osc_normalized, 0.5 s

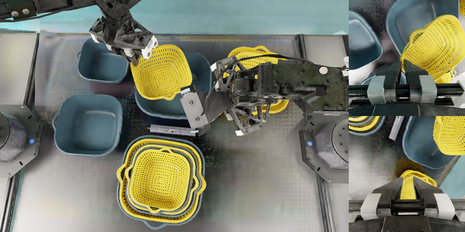R 73 -115 194, 21 8 -97, 90 38 23, 20. L 185 102 169, -12 -23 -97, -42 -87 25, 2. Camera -129 12 716, 29 -2 -96, 2 -100 3

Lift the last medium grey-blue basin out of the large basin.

[0.072, -0.259, -0.127, 0.005, 0.006, -0.334, 0.34, 0.018, 0.290, -0.048, 0.006, -0.002, 0.528, 1.00]
